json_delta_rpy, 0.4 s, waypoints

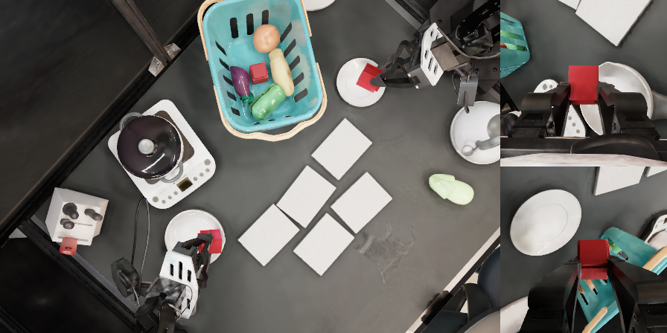R 94 -232 90, 30 60 -74, -15 80 59, 31. L 119 199 89, 13 -61 -78, -46 66 -59, 31. Camera 153 60 781, 0 -2 -100, -74 -67 1

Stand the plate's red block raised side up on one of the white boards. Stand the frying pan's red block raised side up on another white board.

{"right": {"position": {"x": -15.2, "y": 31.5, "z": 13.2}, "rotation": {"roll": 15.5, "pitch": 29.4, "yaw": -15.1}, "grip": 0.00}, "left": {"position": {"x": -27.6, "y": -24.9, "z": 7.6}, "rotation": {"roll": 4.1, "pitch": -28.0, "yaw": -24.2}, "grip": 0.00}}
